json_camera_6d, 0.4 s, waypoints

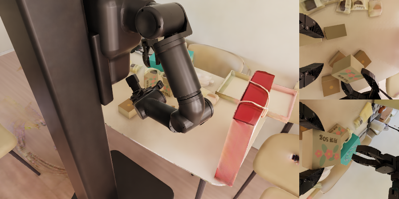R 19 -73 1241, 26 -39 88, 82 -38 -42, 86. L 20 -202 1330, 14 96 25, -75 27 -60, 64. Camera 905, 0 -76 -65
{"right": {"position": [0.019, -0.073, 1.241], "rotation": [-0.500, -0.838, -0.220, 0.825, -0.383, -0.416], "gripper": 0.086}, "left": {"position": [0.020, -0.202, 1.330], "rotation": [0.646, 0.101, -0.756, -0.750, 0.270, -0.604], "gripper": 0.064}}

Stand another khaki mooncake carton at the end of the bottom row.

{"right": {"position": [-0.002, -0.087, 1.258], "rotation": [-0.723, -0.665, -0.186, 0.655, -0.576, -0.489], "gripper": 0.083}, "left": {"position": [0.006, -0.211, 1.300], "rotation": [0.590, 0.173, -0.789, -0.808, 0.125, -0.576], "gripper": 0.065}}
